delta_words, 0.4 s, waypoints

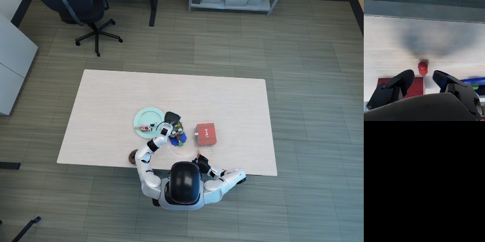R 130 1099 105, -2 73 69, -100 -1 -3, 28, tips -9 64 130, -10 98 129, -47 41 57. L -32 949 298, 1 100 0, 58 -1 81, 13, tips 2 73 121, 1 93 126, 45 46 56. Camera 1132, 1 95 32, 100 -1 0

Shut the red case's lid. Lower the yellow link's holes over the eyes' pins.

R right 1 down 1 near 1 tipaway 0 open 8t500500500i500500500 L right 0 tipaway 0 close 13i500500500m500500500
